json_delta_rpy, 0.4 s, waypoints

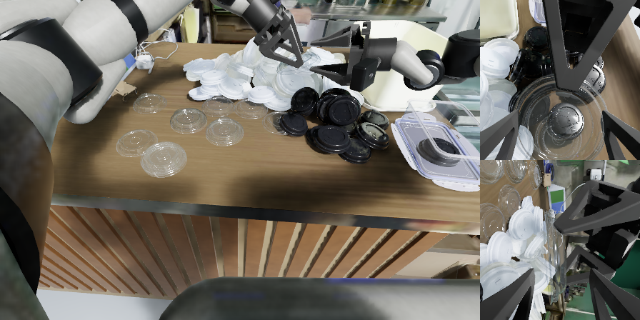R 555 -91 175, 37 91 -18, 7 17 98, 48. L 567 -56 171, -19 -74 -65, -98 19 7, 73. Base. Camera 64 62 373, 70 0 -72, 1 -100 1

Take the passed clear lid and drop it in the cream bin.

{"right": {"position": {"x": 5.8, "y": 18.7, "z": -9.0}, "rotation": {"roll": -0.3, "pitch": 0.3, "yaw": -0.2}}, "left": {"position": {"x": 0.0, "y": 0.0, "z": -0.1}, "grip": 0.79}, "base": {"forward": -0.1, "left": 0.0, "turn_left": 0.0}}
